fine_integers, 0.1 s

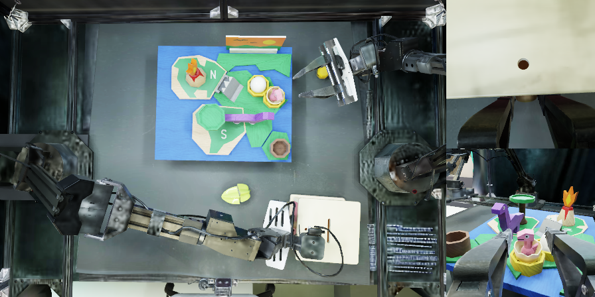R 188 -176 169, -34 93 17, 94 33 5, 35. L -148 -170 68, 0 -55 -83, -100 6 -4, 21. Camera 6 -14 861, 5 2 -100, 0 -100 -2
18783,-17610,16862,-8182,-12390,-10497,3470,-14770,-17029,6765,18297,-19628,5945,2058

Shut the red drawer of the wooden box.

18789,-17608,16858,-8166,-12397,-10506,3480,-14810,-16959,7760,18266,-19577,5958,724
